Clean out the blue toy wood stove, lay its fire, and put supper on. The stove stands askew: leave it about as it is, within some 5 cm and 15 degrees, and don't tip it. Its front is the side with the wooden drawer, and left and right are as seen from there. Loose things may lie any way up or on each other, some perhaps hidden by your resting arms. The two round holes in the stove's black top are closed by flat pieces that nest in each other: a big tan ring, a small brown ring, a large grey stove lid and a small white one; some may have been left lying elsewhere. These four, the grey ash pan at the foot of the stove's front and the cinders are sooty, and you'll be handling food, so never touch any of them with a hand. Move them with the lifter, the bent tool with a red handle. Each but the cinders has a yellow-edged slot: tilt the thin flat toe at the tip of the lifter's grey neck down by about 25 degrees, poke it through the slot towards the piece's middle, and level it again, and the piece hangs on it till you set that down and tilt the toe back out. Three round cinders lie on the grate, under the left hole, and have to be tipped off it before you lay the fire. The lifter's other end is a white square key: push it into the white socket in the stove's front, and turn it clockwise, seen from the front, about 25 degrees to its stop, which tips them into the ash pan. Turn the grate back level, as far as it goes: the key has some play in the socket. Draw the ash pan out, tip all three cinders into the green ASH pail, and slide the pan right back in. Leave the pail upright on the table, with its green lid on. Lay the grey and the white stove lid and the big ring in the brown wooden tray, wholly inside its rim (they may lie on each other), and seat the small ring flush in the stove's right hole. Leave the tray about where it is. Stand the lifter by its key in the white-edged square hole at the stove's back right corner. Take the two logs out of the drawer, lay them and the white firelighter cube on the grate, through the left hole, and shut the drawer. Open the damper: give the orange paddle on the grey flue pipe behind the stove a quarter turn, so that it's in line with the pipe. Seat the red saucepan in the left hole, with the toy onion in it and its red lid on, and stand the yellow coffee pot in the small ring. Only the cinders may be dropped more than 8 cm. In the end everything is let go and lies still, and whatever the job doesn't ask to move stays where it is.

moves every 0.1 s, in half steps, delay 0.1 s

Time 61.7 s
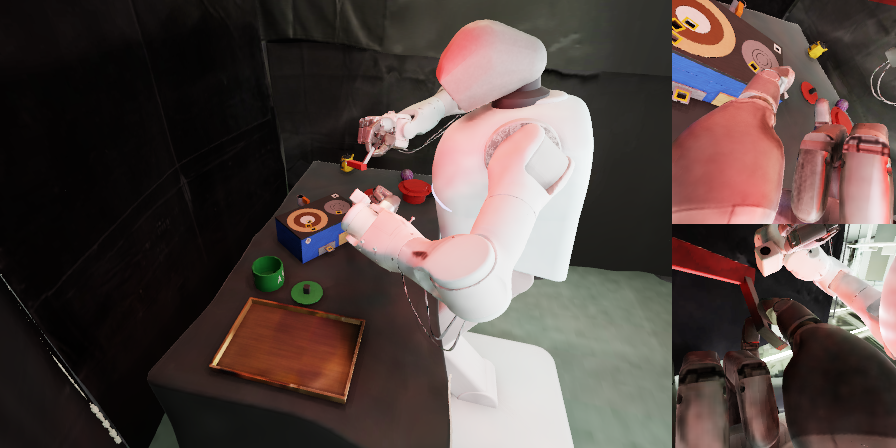C535 R527612495468542415570571509008e613601590 L522644484457500590590502543034e557609364

hold
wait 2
R497494495496500499495e494504498
R489482480483502493495e483518493
R478466464467504484495e470538482
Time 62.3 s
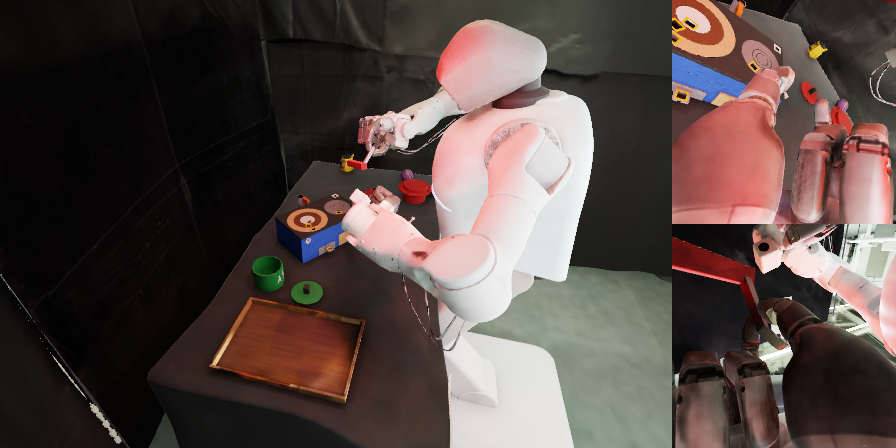C535 R526611494469539413571570506008e611603589 L522644483457500590590502543034e557609364

R468454455454504473495e460556473
R462448455440506465495e458574460
R454446465429506458495e464590447
R446452479422506449495e472602433
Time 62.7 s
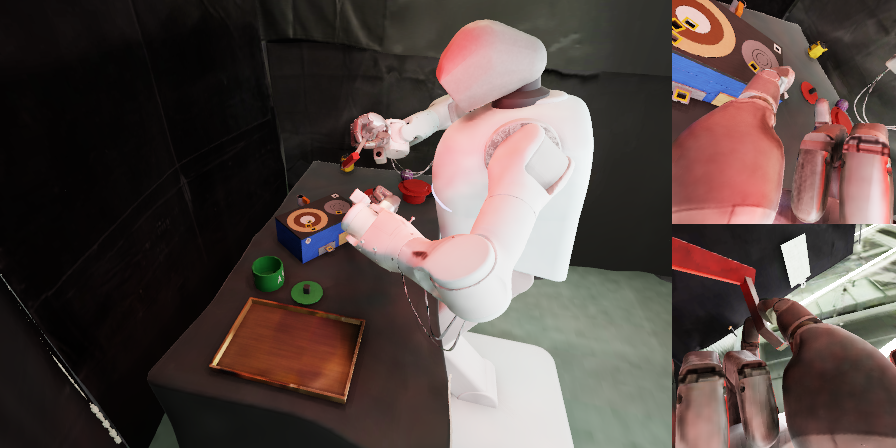C535 R518600485470509405584549478008e604616582 L522644483457500590590502543034e557609364

R442468499416506441495e487606421
R440488519415504436495e503604413
R441512534415502436495e518598407
R449534543418502439495e529586406
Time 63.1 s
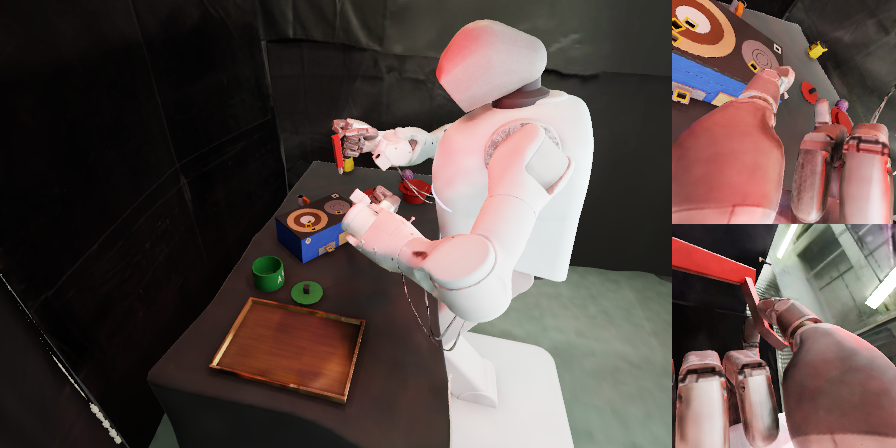C535 R505595488459465416591485462008e602638565 L522644483457500590590502543034e557609364

R459548546427500444495e535568412
R471552539439498454495e535552425
R482544532456500468495e530534442
R492528519474500482495e519518466
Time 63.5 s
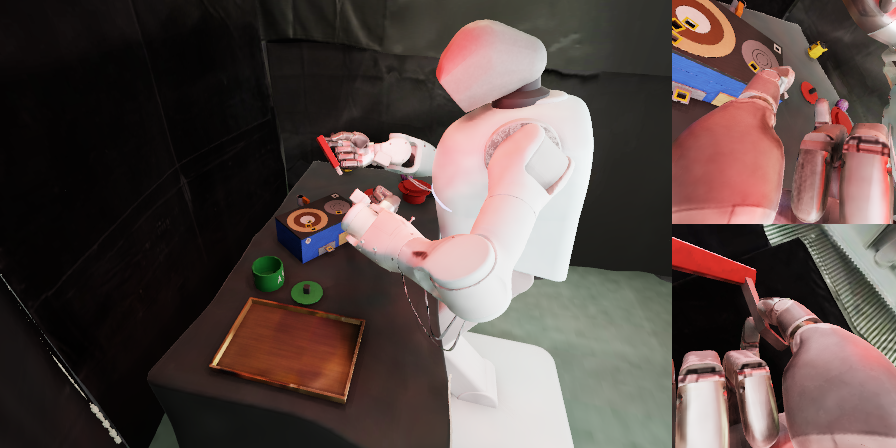C535 R497605497441446440576437483008e609652548 L522644483457500590590502543034e557609364

R498510506489500495495e506506487
hold
hold
hold
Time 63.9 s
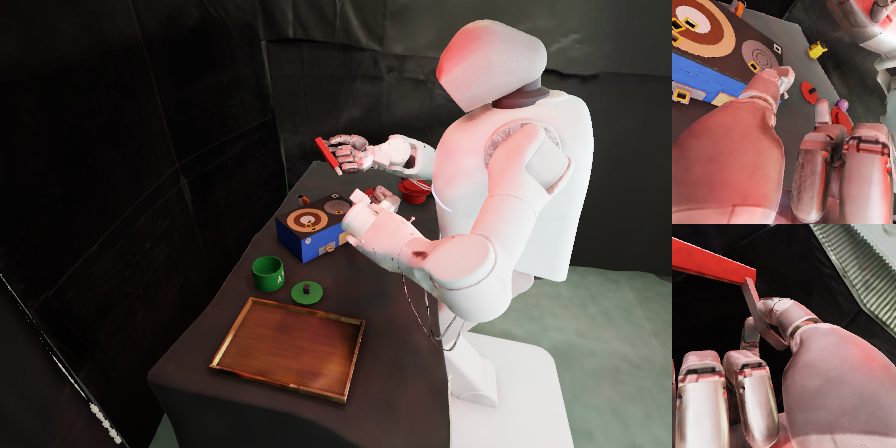C535 R496607498439444444572432488008e611654544 L522644483457500590590502543034e557609364

hold
L494500498499498504500e500500500
L482504499498496512500e498500501
L463510497497492524500e495500503
L447510494495488536500e494500505
L433506492495484544500e494500505
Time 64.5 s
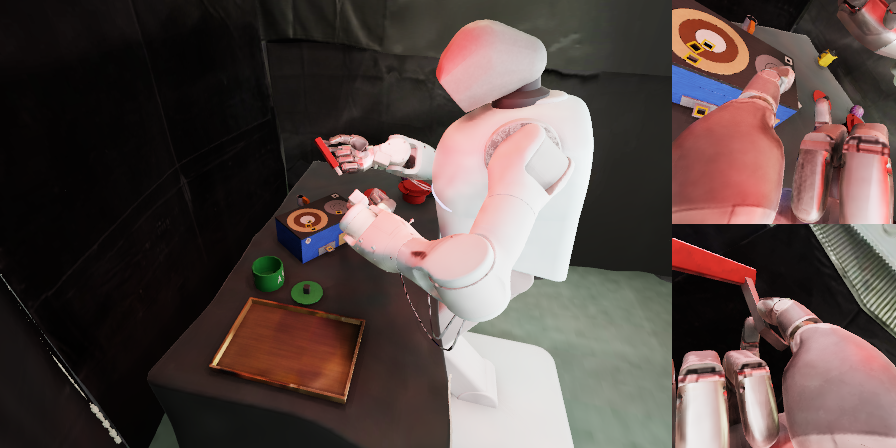C535 R496607498439444444572432488008e611654544 L516646483453496588587516547034e556609364

L423498491494482553500e492500506
L417490489496482561500e489500507
L418478488499484566500e489500509
L424464487500484569500e489500509
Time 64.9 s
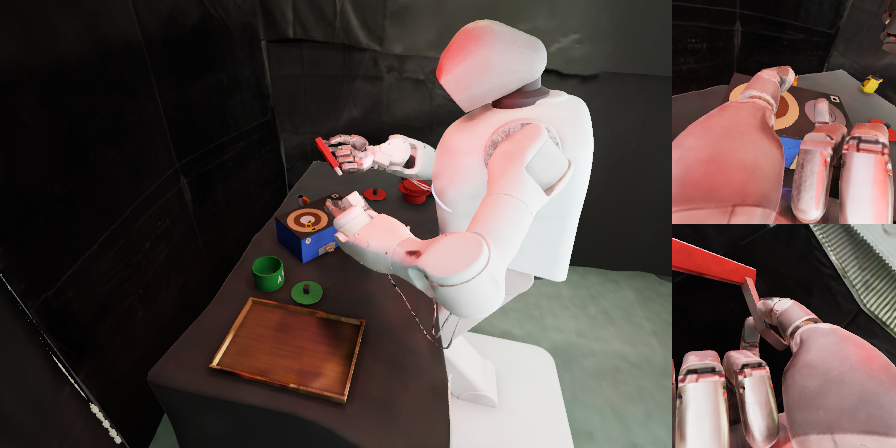C535 R496607498439444444572432488008e611654544 L499645480448476582565552556034e554609366

L435452488501486571500e489500509
L447444488503492572500e489498509
L463440491506496571500e488498511
L481438494508500569500e488498511
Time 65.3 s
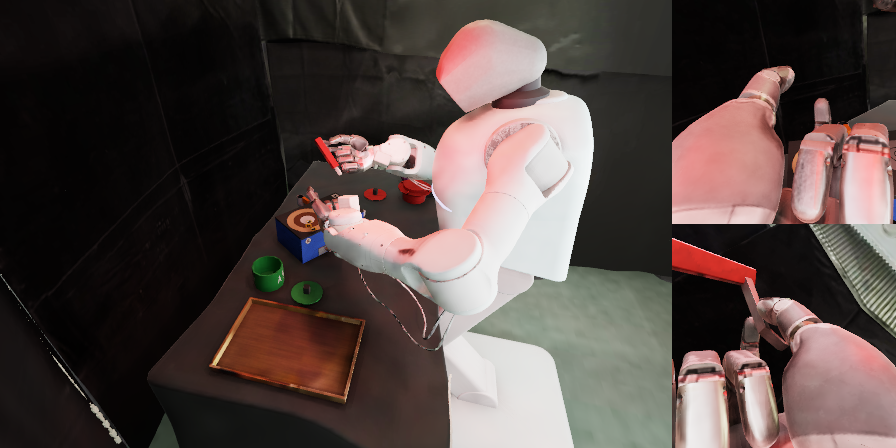C535 R496607498439444444572432488008e611654544 L486634477462449577523576561034e552609368

L497440497507504565500e488498511
L509446499507508559500e489498509
L519456500509512553500e489498509
L525466499507512546500e491498510
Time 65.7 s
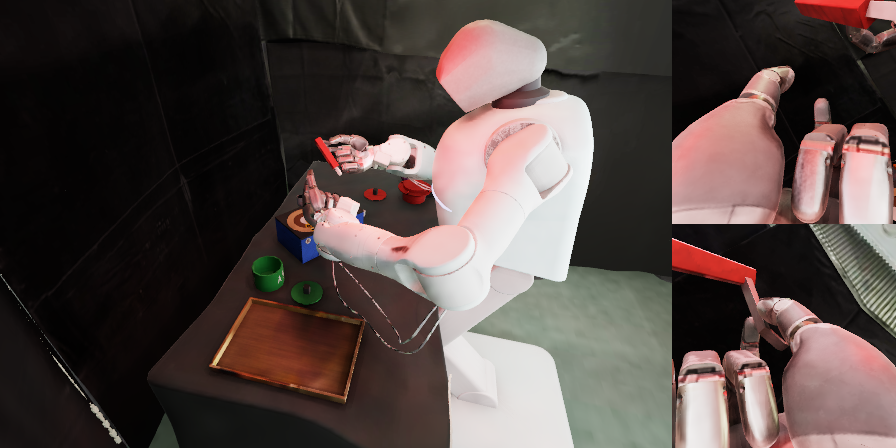C535 R496607498439444444572432488008e611654544 L486622477495433574488574566034e550608370

L525472499505512537500e492498506
L523480499506512529500e494498506
L520488498504510520500e494498505
L511494499501504511500e498498501
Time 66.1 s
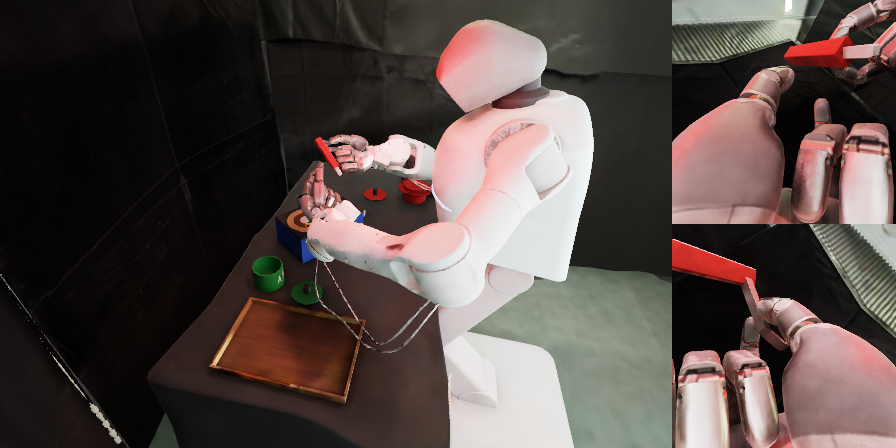C535 R496607498439444444572432488008e611654544 L492617476520432571476567571034e548608371

Le500500500
hold
hold
hold
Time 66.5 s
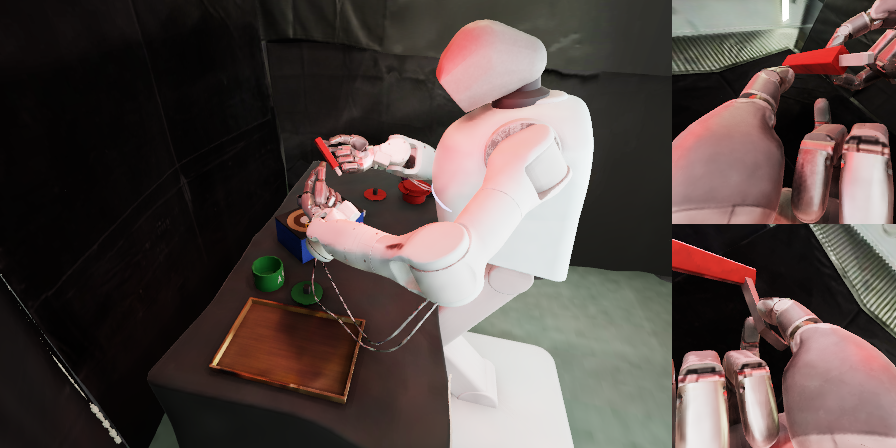C535 R496607498439444444572432488008e611654544 L493617476523433570475566571034e548608371

hold
L500492506
L502486513502502501500
L504484516
L504486516
L504486516500502500500
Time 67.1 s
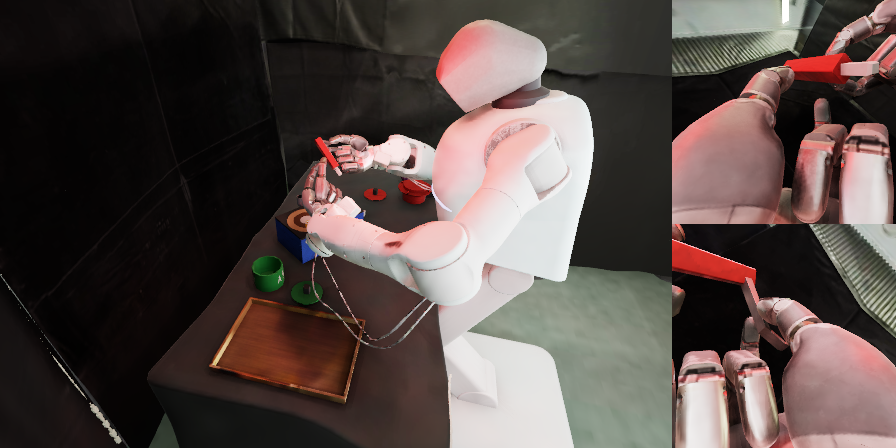C535 R496607498439444444572432488008e611654544 L493614479524432570475565572034e547608372

L504484516
L502486513
L503488511
L503488509
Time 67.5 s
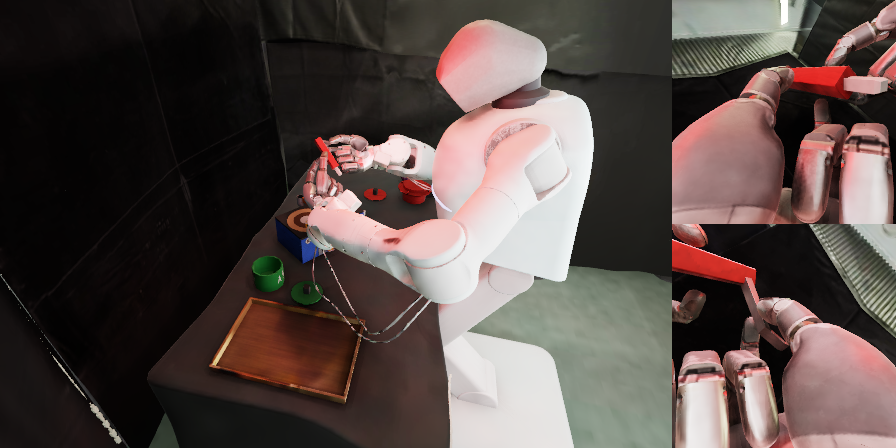C535 R496607498439444444572432488008e611654544 L494612482525433570476565572034e546608373

L503490509
L503490509
L501488509
L500492506500500500464
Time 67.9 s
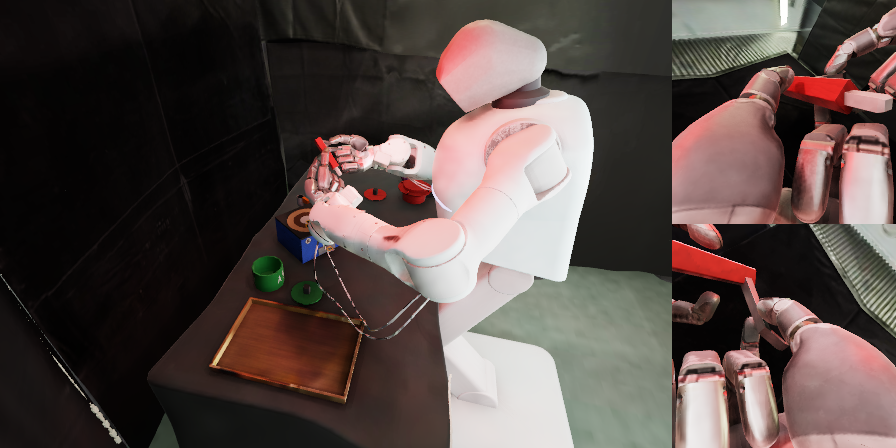C535 R496607498439444444572432488008e611654544 L495610484525433570476565572034e546607373

L499498502500500500464
L500500500500500500489
L500498500500500500489
L500498500502500501489
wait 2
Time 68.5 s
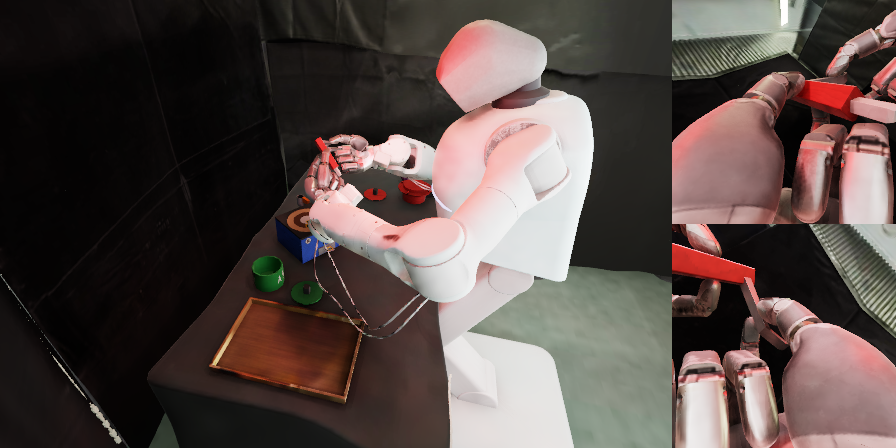C535 R496607498439444444573432488008e611654544 L495609484525433570475565572014e546607373

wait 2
R500500500500500500526
R500500500500500500526
R500500500500500500516
hold
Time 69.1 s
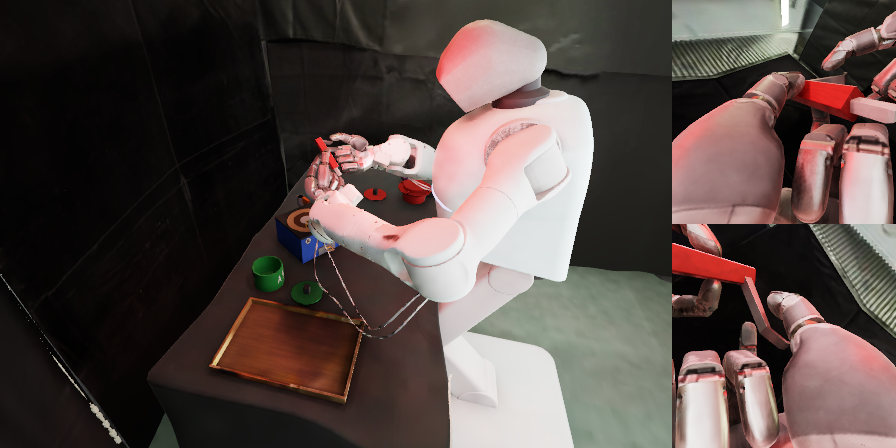C535 R496607498439444444573432488027e611654544 L495609484525432569475565572014e546607373

hold
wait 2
R503504503
R508508507
R510508509
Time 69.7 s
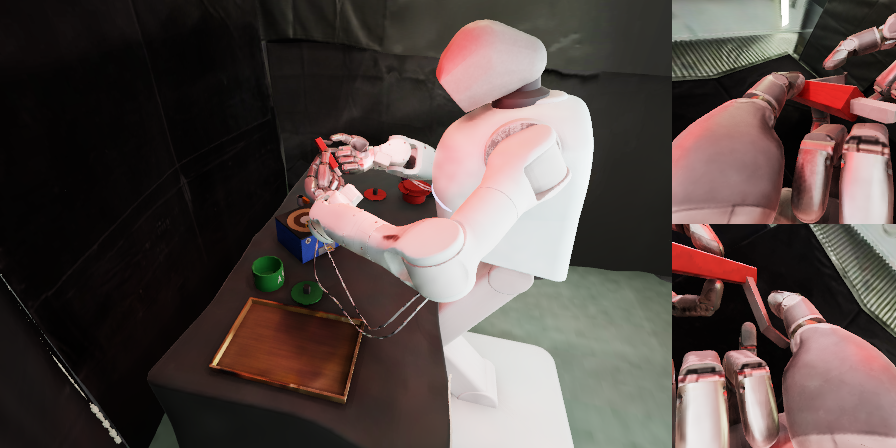C535 R497608499439444444572432489028e612654545 L495609484525432569475565572014e546607373

R509508511
R509508511
R508508509
R505504506
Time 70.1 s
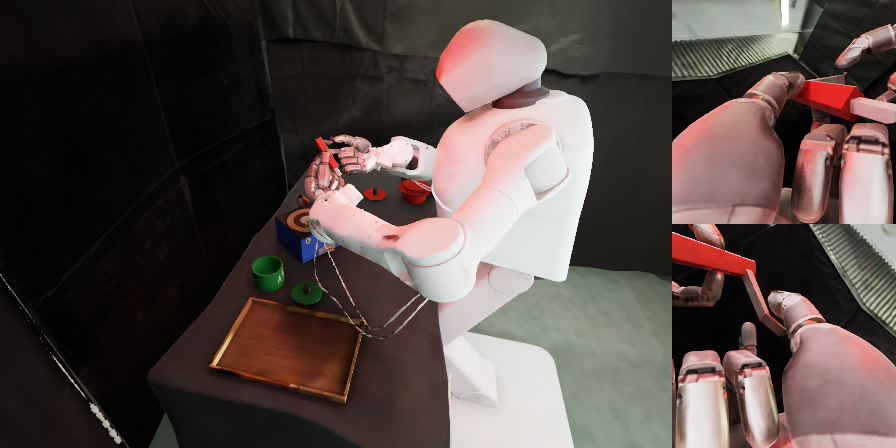C535 R499609500439444444572432489028e615654546 L495609484525432569475565572014e546607373

R505504506
R506506506
R506506506
R506504506
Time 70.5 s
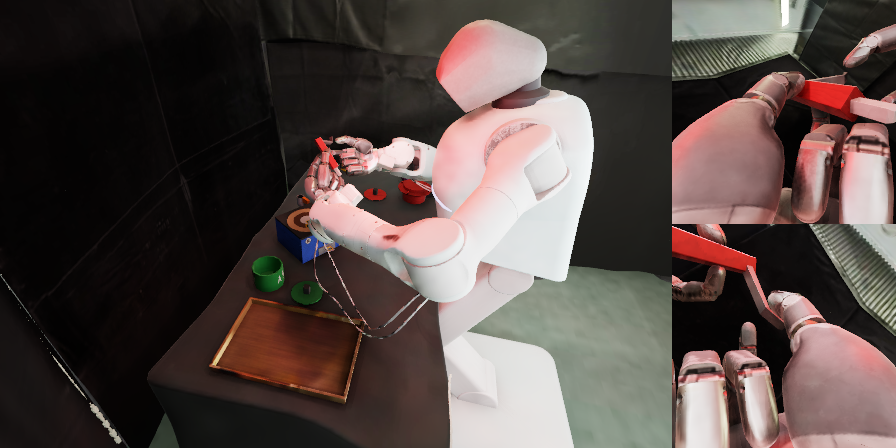C535 R500611501439444444572432489028e616654546 L495609484525432569475565572014e546607373

R506504506
R505504506
R503502505
R503502505
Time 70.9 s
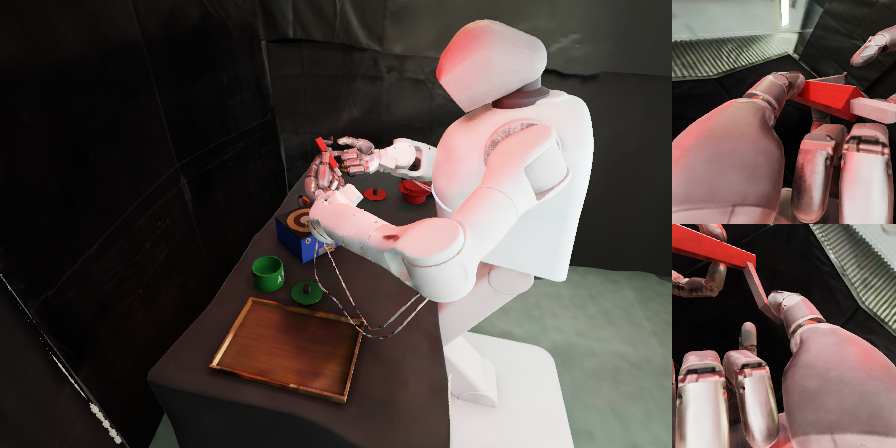C535 R501612502439444444572432489028e618655547 L495609484525432569475565572014e546607373

R505502506
R505504506
R505504506
R505504506
